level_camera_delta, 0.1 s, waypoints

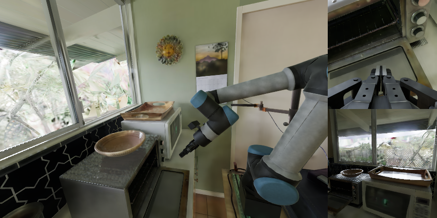R 69 357 535, -66 72 20, 50 23 84, 1. Camera 597, -2 22 97, 100 7 0

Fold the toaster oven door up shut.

R487526398518478496499
